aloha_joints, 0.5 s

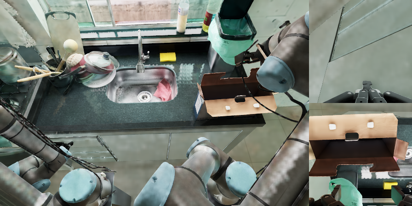R joints 45 -128 110 -94 -70 -41, 369 -351 419, 48 1 -88, 0 100 1, 88. L joints 142 -35 140 -199 -142 85, 279 529 -131, 64 -46 -61, 58 82 -1, 0. Camera -101 5 917, 53 0 -85, -3 -100 -2
[2.475, -0.609, 2.447, -3.468, -2.481, 1.490, 0.00, 0.793, -2.227, 1.925, -1.638, -1.223, -0.713, 1.00]

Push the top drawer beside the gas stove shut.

[2.455, -0.604, 2.438, -3.491, -2.479, 1.459, 0.00, 0.793, -2.227, 1.925, -1.638, -1.223, -0.713, 1.00]
